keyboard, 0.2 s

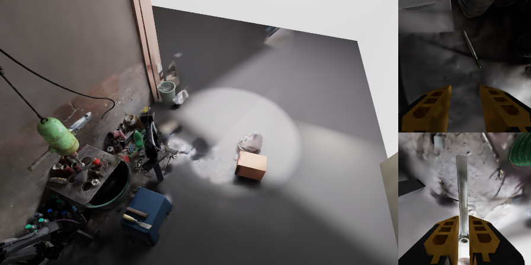R -397 1582 1046, 2 100 -5, -17 6 98, 11. L -1008 1640 224, -12 97 20, 32 -15 94, 43. Camera 1418, 0 78 63, 100 0 0

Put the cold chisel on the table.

R> x11 L> d2 f6 s1 x1
